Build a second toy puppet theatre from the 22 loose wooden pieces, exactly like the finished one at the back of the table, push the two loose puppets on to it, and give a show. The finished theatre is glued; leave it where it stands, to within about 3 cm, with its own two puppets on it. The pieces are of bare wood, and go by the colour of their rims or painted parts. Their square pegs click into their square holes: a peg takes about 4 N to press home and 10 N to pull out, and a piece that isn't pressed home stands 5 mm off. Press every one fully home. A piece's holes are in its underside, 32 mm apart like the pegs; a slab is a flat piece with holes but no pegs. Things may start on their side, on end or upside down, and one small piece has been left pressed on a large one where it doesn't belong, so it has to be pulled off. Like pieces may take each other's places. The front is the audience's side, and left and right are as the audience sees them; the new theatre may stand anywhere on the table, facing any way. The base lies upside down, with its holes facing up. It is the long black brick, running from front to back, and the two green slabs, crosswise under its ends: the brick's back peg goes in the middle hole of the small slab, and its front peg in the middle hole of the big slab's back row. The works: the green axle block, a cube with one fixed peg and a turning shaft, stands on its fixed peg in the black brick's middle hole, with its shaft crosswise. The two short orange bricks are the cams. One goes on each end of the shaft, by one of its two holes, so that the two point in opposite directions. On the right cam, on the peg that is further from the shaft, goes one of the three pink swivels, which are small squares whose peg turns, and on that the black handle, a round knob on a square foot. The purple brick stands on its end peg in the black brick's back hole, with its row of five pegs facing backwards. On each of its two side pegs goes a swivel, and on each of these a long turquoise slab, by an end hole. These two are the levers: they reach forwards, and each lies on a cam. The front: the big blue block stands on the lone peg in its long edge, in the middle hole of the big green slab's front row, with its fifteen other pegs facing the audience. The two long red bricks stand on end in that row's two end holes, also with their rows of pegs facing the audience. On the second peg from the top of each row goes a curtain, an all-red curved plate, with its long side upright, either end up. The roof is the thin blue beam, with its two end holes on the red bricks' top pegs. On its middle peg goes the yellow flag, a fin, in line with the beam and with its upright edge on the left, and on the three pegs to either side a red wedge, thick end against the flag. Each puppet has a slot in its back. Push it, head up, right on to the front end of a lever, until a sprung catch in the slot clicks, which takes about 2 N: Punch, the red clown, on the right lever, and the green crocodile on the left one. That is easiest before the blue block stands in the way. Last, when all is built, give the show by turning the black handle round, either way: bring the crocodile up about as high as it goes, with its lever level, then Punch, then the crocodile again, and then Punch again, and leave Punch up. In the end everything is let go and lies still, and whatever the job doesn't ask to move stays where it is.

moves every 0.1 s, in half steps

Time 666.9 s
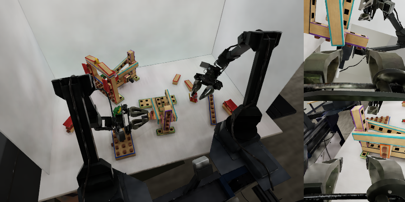C549 R554661398440544433564476427043 L495662369598498519494404526043

R552540637576444487500
R549552645569448485500
R542568646562452483500
R537574647559454483500
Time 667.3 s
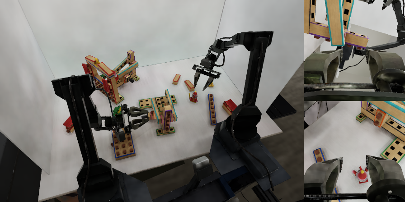C549 R563672421467574441585496447043 L495662369598498518494404526043

R526582625549460484500
R515586603542466488500
R503570553523480493500
R494552511509494498500
